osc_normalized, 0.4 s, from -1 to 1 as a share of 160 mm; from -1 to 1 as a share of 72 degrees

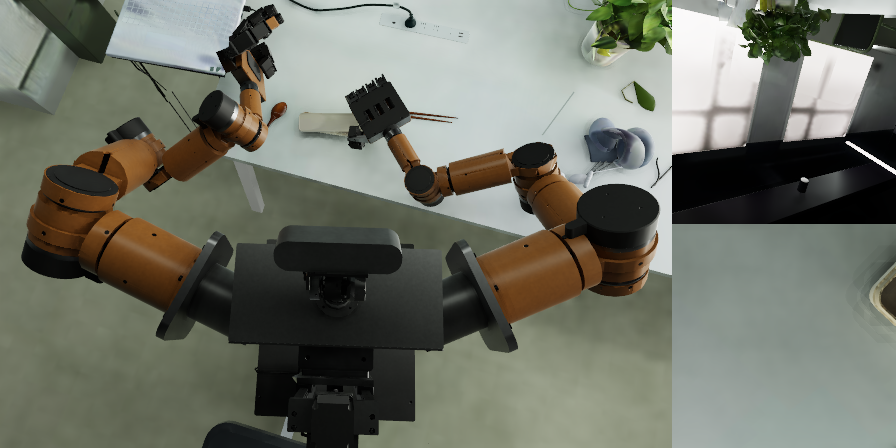R 460 -55 42, 0 0 -100, -99 15 0, 49, tips -92 -72 150, -115 -137 148, -78 -141 149, -38 -91 42, -19 -109 34. L 609 177 276, 45 -78 44, 64 -7 -77, 88, tips -96 65 156, -131 159 153, -106 178 150, -37 90 41, -19 109 34. Camera -143 -5 1248, 24 1 -97, 3 -100 -1

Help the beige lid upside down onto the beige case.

[0.000, 0.000, -0.027, 0.000, 0.000, 0.000, 0.38, 0.000, 0.000, 0.000, 0.003, 0.006, -0.005, 0.000, 0.000, 0.000, 0.000, 0.000, 0.000, 0.000, 0.000, 0.000, 0.000, 0.000, 0.000, 0.000, 0.000, 0.000, -0.16, 0.000, 0.000, 0.000, 0.000, 0.000, 0.000, 0.000, 0.000, 0.000, 0.000, 0.000, 0.000, 0.000, 0.000, 0.000]
